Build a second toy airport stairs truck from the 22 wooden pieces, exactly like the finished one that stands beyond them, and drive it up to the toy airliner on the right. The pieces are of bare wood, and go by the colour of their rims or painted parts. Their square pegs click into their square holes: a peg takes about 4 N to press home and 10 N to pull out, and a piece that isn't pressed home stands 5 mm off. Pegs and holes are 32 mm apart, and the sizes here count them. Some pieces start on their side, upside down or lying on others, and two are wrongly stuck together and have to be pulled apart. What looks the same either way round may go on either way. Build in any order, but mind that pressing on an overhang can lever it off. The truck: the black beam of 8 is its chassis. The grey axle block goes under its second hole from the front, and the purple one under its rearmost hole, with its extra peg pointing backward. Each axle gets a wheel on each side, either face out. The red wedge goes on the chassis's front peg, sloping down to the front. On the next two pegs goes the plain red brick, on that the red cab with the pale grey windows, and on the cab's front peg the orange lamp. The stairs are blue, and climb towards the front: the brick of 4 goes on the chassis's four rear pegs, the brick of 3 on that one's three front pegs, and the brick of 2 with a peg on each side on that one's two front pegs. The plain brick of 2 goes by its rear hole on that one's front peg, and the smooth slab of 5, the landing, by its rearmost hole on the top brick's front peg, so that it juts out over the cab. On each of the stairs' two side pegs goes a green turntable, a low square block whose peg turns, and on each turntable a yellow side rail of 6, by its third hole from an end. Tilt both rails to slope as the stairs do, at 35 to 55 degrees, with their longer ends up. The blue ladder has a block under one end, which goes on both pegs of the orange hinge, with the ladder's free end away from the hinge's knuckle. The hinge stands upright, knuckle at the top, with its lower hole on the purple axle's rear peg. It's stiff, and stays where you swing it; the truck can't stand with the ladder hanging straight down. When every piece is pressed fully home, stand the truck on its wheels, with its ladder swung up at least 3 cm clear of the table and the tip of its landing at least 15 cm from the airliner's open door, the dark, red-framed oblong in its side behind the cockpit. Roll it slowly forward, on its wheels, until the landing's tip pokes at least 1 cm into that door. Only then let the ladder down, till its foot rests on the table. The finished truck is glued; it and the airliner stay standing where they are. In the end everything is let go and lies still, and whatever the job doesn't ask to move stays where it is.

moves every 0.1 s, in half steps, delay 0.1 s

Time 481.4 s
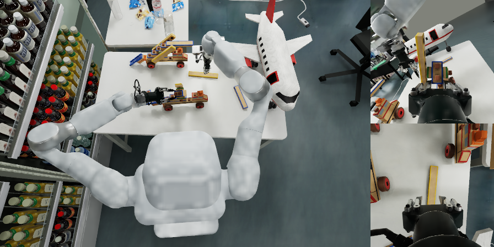C571 R529785431500599513505487599049e566681343 L488761381586540533516540410031e366696294

R515532514499510497500 L495504518477488492490
R507508507 L494504525472484492490e504516505
R502498504 L493504529470482491490e504518505
L496500528470482488490
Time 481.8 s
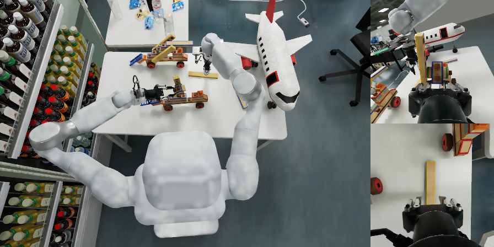C571 R530789432501599512509488599049e563686344 L487761386584541534528521406031e367698296

L494502527469482489490
L492502528469480489490
L493502529470480488490
L493504529472482489490
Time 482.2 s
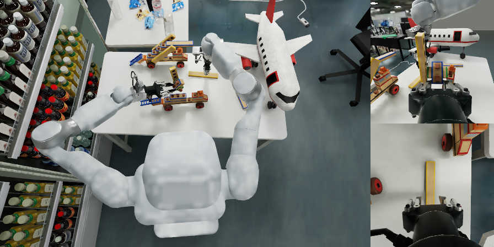C571 R530789433501599512510487599049e563686344 L486761391583542537542496410031e368699297

L493506529472482489490
L493504529473480487490e506520506
L493506529471480486490e506522506
L494506527471480486490
